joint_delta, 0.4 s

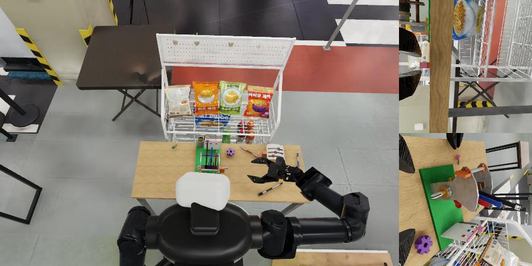R joints 126 -92 -83 -102 -53 -22 36, 368 -252 146, 32 83 -46, 93 -36 1, 80. L joints 34 10 -43 -99 176 18 -57, 270 68 24, 93 21 -29, -23 97 -1, 25. Camera -112 20 1347, 50 -1 -86, 0 -100 1

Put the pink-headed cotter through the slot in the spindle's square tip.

R500500500500500500500501 L498494508505502499510501
